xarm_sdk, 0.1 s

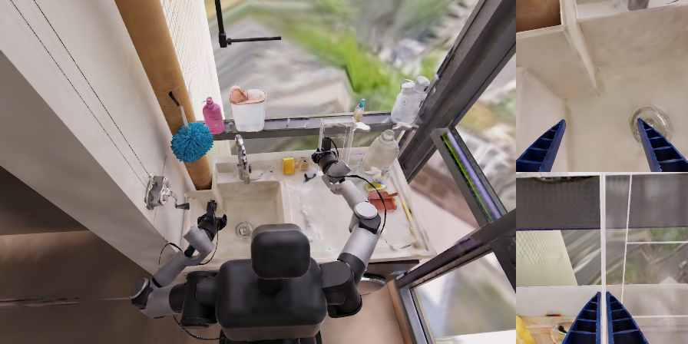R 729 -322 146, 89 1 -46, 1 -100 -1, 5. L 421 232 61, 73 -11 -68, -16 -99 -1, 73. Camera -173 19 1293, 56 0 -83, -5 -100 -3
right.set_servo_cartesian([729.3, -322.1, 146.0, -178.5, -62.6, -0.8])
right.set_gripper_position(44)
left.set_servo_cartesian([420.6, 232.5, 61.3, -179.3, -47.4, -9.8])
left.set_gripper_position(610)

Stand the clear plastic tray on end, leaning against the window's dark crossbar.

right.set_servo_cartesian([738.0, -322.9, 137.0, -178.8, -62.5, -0.7])
right.set_gripper_position(0)
left.set_servo_cartesian([420.5, 232.6, 61.0, -179.3, -47.3, -9.7])
left.set_gripper_position(618)
